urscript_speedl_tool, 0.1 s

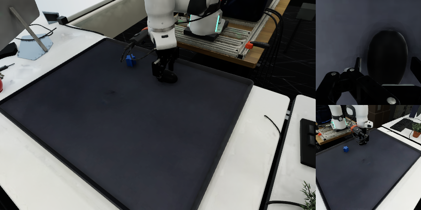R 4 469 574, 0 100 1, 56 0 83, 78. Camera 488, -5 75 66, 100 6 0

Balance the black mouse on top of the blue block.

speedl(in_tool([-0.003, -0.008, 0.017, 0.00, 0.00, 0.00]), a=5)
rq_move(29)
